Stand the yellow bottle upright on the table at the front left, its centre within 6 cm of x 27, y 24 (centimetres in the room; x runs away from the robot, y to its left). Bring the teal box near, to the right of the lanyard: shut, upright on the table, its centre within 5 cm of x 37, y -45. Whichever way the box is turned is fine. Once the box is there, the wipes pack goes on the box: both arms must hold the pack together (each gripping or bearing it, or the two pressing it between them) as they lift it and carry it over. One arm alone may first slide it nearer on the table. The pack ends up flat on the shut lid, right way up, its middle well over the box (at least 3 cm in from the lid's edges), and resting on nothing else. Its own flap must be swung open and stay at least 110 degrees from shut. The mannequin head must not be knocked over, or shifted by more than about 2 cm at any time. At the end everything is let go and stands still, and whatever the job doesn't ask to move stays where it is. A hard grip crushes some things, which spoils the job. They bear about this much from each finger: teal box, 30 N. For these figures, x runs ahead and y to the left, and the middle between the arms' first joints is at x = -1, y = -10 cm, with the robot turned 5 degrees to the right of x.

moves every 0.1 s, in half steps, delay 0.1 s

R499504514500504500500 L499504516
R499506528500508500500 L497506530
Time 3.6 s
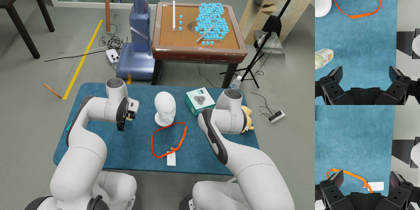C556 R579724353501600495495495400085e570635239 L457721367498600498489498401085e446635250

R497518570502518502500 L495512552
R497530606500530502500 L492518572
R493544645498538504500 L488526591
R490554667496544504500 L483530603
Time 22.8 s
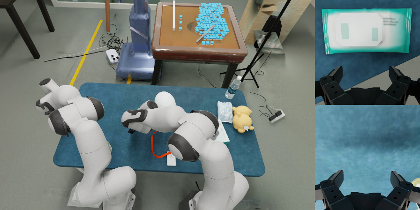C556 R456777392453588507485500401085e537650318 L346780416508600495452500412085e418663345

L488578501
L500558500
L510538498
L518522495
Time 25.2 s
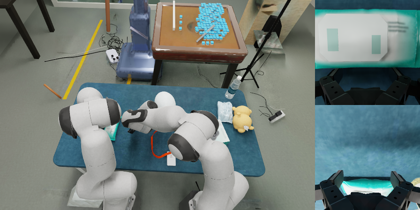C556 R456777392453588507485500401085e537650318 L409792398514599497487499401085e441643333

R488528499 L546496504502502500500
R482544501 L516496503502500496500
R476558501 L490496504502498492500
R470562507 L476496505499496482500
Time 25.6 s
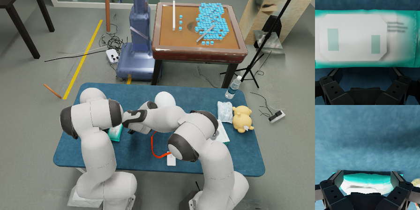C556 R456779391453588506486500401085e536651318 L416791397515599496484499401085e442642332

R465562514 L472496505497498474500
R463554518 L473496511496498462500
R461548520 L477498519496500456500
R461542522 L481506525496500454500
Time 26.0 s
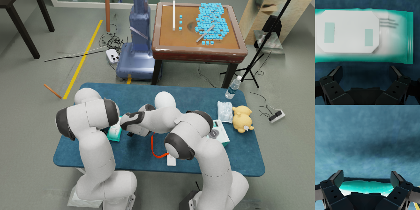C556 R454785390454589506486499401085e533655321 L414790395527596495486499401085e439642331

R461536522 L483514527496502456500
R461530520 L493522526496502468500
R461524520 L503526526499502480500
R459520520 L515526523500502490500
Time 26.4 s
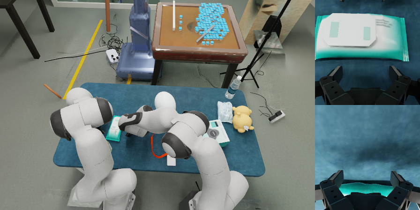C556 R450789391453588506487499401085e531659323 L413789395544590493486499401085e433645333

R455518520 L525520521500500494500
R453516520 L527514517
R453518522 L527512513
R455518522 L526512509
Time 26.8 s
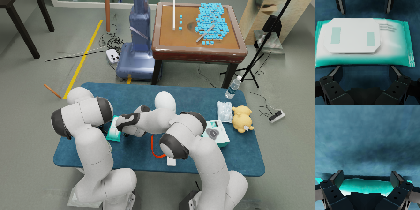C556 R445789391452588506487500401085e529661323 L417790396546588492484499401085e432646335

R459520522 L528512507
R467518522 L522510507
R469518520 L520510505
R471516517 L518508505
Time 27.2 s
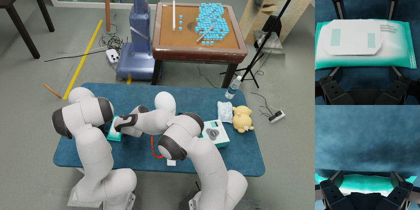C556 R443789392453588507486500401085e527662322 L419791396547588492484499401085e433646335

R473516517 L518508505
R473514517 L516508505
R473514517 L516508505
R473514515 L516508503
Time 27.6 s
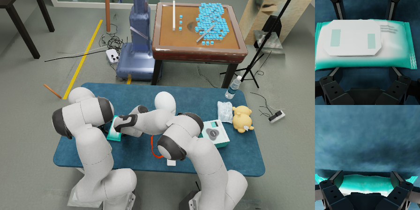C556 R443790392453588507486501401085e527662323 L419791396546588493485500401085e433646335

R475514513 L516506503
R475514513 L516506501
R475512513 L516506501
R475512513 L516506501
R475512511 L516506501
R475512511 L516506501
R475512511 L516506501
R475512511 L516506501
R475512511 L516506501
R475512511 L516506501
R481502511 L520494501
R489490511 L522484501
R492470508 L528464499
R496452508 L530446497
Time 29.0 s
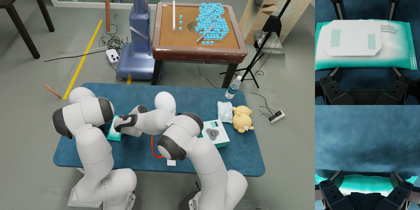C556 R443790393453588507486501401085e527662323 L419791397546589493485500401085e433646335

R496436504 L532432494
R496426498 L531424488
R494430490 L529428483496502496500
R493438486 L529438479494504494500
